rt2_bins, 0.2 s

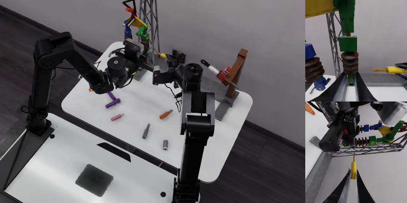R 408 -27 253, 58 81 -12, 14 4 99, 11. L 418 76 239, 100 -6 2, -6 -100 1, 17. Camera -399 -397 1233, 51 27 -82, 48 -88 0

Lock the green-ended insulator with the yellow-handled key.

0 129 136 148 131 112 131 255 128 128 128 128 128 128 255
